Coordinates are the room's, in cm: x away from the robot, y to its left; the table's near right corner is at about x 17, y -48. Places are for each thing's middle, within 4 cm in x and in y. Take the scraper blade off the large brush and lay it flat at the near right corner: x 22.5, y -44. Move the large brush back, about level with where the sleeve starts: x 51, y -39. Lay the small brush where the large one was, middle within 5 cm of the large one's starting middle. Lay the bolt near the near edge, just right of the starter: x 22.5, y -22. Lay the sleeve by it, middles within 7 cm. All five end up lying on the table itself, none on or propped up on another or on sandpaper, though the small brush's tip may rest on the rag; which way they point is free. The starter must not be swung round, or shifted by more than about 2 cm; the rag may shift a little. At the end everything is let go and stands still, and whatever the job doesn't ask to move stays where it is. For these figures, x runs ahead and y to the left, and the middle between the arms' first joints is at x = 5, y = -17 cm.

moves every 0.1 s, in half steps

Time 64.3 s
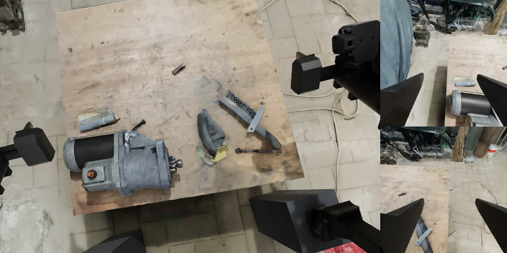C576 R567626319481564575597499526086 L412628278478565573596503526086

R498506501498502501500
R491522504488504505500
R484548506477510511500
R476572504465516516500
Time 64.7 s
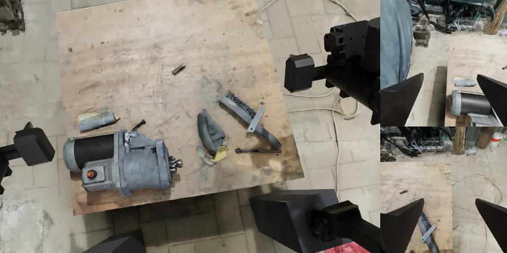C576 R565633319481571568598506521086 L412628278478565573596503526086

R472590503458522518500
R470602497452526517500
R469610490447532516500
R470612480444536511500
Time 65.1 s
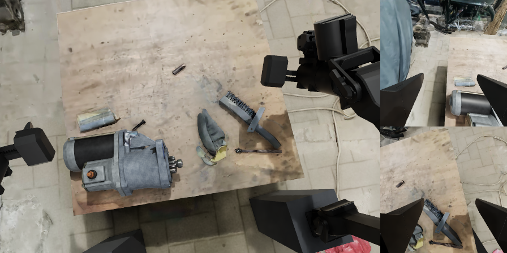C576 R559653317484589544598519496086 L412628278478565573597503526086

R472610472445538507500
R477604468450540502500
R482594465453540497500
R486580464458536494500
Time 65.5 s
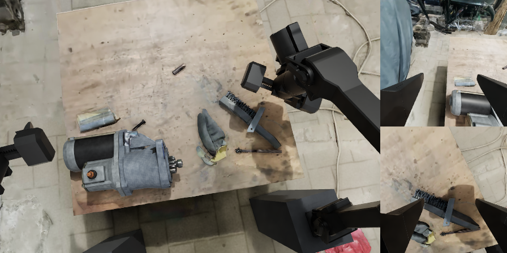C576 R554673309493599514593512464086 L412628278478565573597503526086

R490566467467530492500
R492546475477522492500
R496528484487514495500
R499510496494506499500
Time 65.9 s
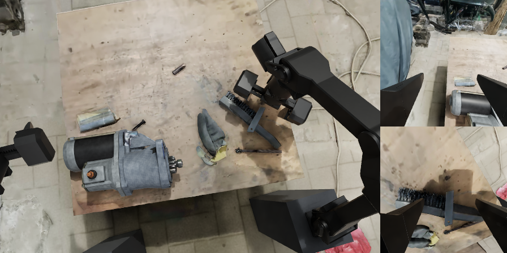C576 R553681304498600500587502451086 L412628278478565573597503526086

hold
hold
hold
hold
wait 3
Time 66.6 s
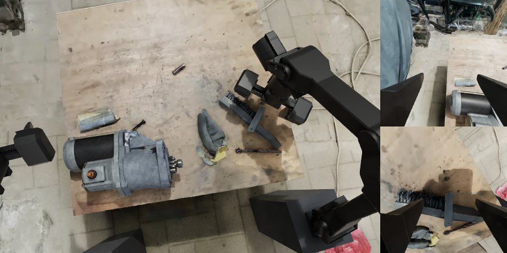C576 R553681304498600500587501450086 L412628278478565573597503526086

R498504500500500500460
R500512500500498500460
R500514498500498500460
R500514498500500500479
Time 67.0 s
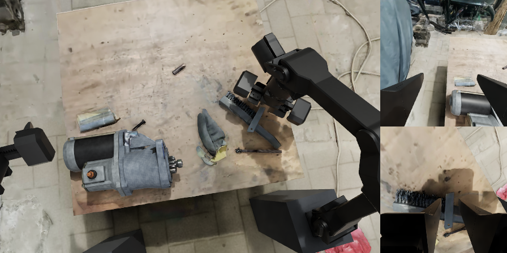C576 R553683304498600500587502451028 L412628278478565573597503526086

R500514500
R500518500
R500518498
R500514500
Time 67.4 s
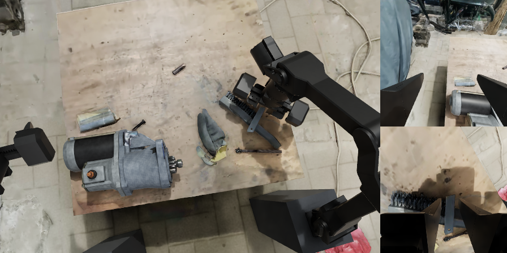C576 R553686304498600500587502451028 L412628278478565573597503526086

R500510500
R500506500500500500480
R500502498500500500480
R500502498500500500492
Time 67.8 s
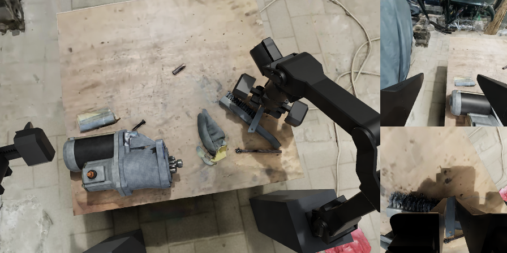C576 R553687304498600500587502451012 L412628278478565573597503526086

hold
R502490499
R500476498
R500470500500500500505
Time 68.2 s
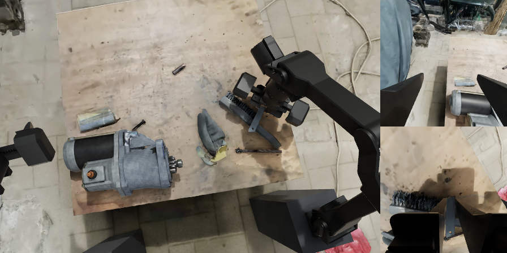C576 R553684304498600500587502451012 L412628278478565573597503526086

R500468502
R500478502
R500490500
hold
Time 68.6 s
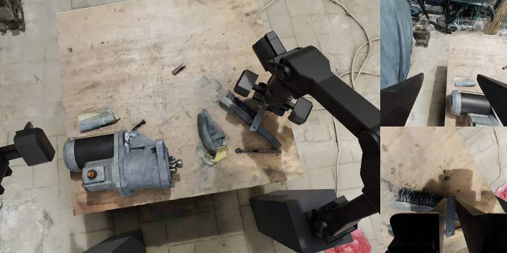C576 R553681304498600500587501451012 L412628278478565573597503526086

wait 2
R504498493500504500500
R519496474500516500500
R536496445500534500500
R551498420498548500500
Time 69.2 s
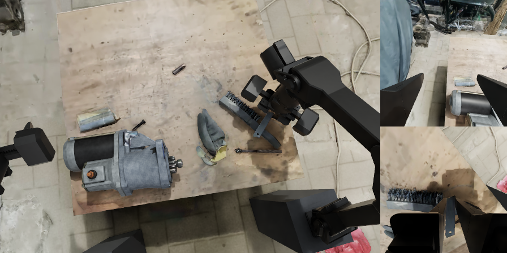C576 R557680296498600500579501439012 L412628278478565573597503526086

R558506401498556501500
R559516395500558502500
R557528397500558502500
R550532407498552500500
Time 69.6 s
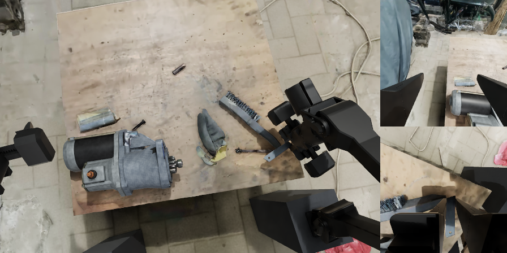C576 R568683276498600500549501413012 L412628278478565573597503526086

R539528427498540500500
R524520454500526500500
R509508482500510500500
R501502496
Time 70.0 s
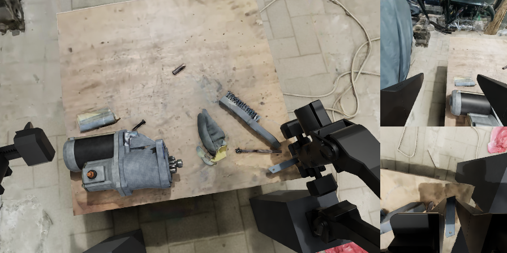C576 R571686268498600500535501406012 L412628278478565573597503526086

hold
hold
hold
R500512500
R500524500
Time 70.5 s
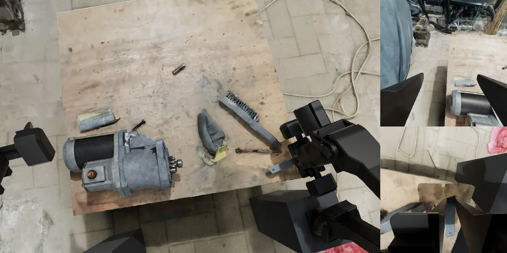C576 R571687268498600500535501406012 L412628278478565573597503526086

R500526500
R500524500
R500514500
R502510500
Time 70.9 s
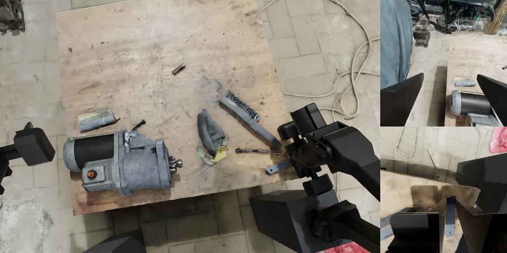C576 R571691268498600500535501406012 L412628278478565573597503526086

R502508500
R500506500500502500517
R500502500500502500517
R500502500500500500511
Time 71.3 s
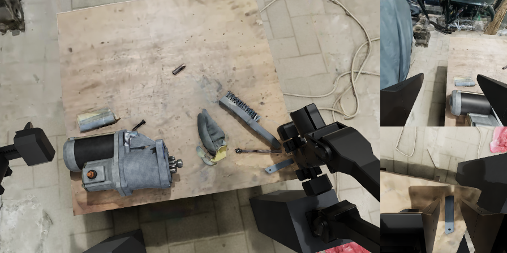C576 R571692268498600500535501406030 L412628278478565573597503526086

hold
R500490498500500500512
R500476498500500500513
R500470502502500500506
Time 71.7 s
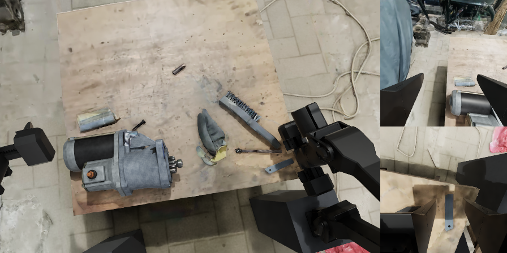C576 R571689268498600500535501406041 L412628278478565573597503526086

R500468502
R500470502
R500470500
R500484500
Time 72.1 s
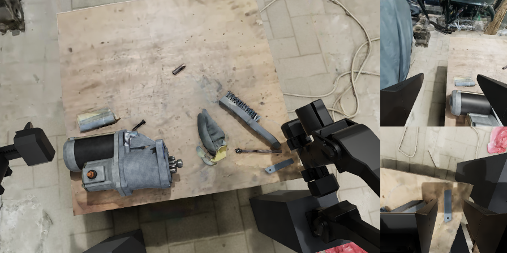C576 R571684268498600501535501406039 L412628278478565573597503526086

R500494500
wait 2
R500500502500498500500
R499500504500492500500
R496498507500486498500
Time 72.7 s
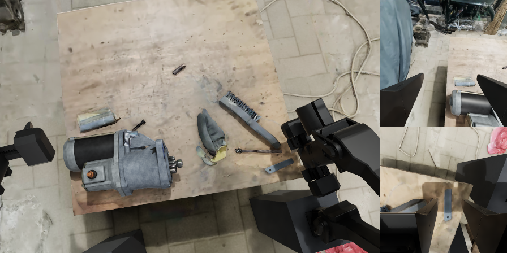C576 R571683268498600501538501407039 L412628278478565573597503526086

R493498511501476496500
R491498512501468496500
R490496516503462497500
R487496517503456497500
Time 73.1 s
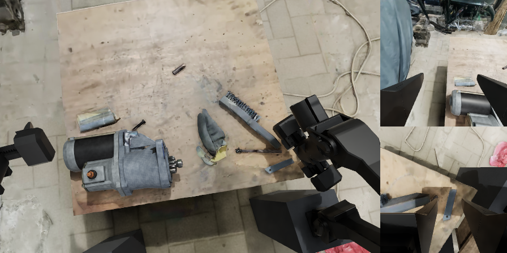C576 R570683270500600502557501418039 L412628278478565573597503526086

R485496519501452494500
R485498521502448492500
R482496522502444492500
R480496524502440492500
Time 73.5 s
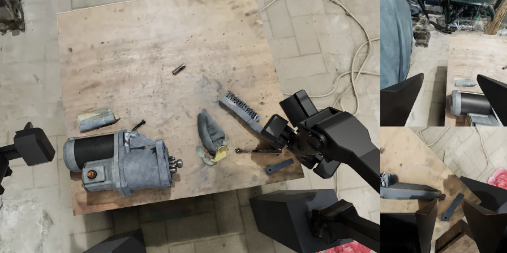C576 R568682275504600503583499444039 L412628278478565573597503526086

R478498523500436492500
R476500523500436490500
R473498524500434490500
R473498524500436490500
